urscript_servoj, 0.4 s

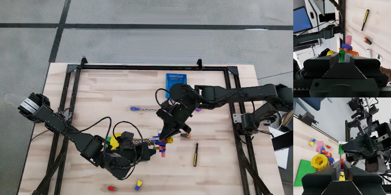R joints -1 90 72 -19 -44 89, -108 -34 274, -68 60 -42, 0 57 82, 5. L joints -32 99 78 -17 -40 -108, -159 6 253, 23 -86 -45, 1 47 -88, 11. Camera -296 25 1045, 42 0 -91, 1 -100 0
servoj([-0.0217, 1.5632, 1.2549, -0.3298, -0.7638, 1.5453]) # right
rq_move(239) # right
servoj([-0.5597, 1.7235, 1.3640, -0.2931, -0.7055, -1.8933]) # left
rq_move(218) # left

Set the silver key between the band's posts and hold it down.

rq_move(255) # right
servoj([-0.5491, 1.7155, 1.3580, -0.2904, -0.6958, -1.8833]) # left
rq_move(255) # left
